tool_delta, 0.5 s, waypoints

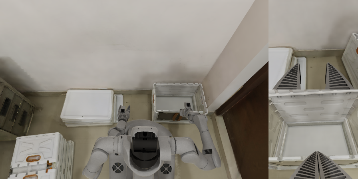R 433 1419 616, 1 84 54, 100 1 -3, 0. L -109 1344 622, 3 57 82, 100 -1 -3, 68. Camera 1725, -1 86 51, 100 2 0

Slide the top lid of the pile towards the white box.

R503503535499501499500 L500500500500500500501
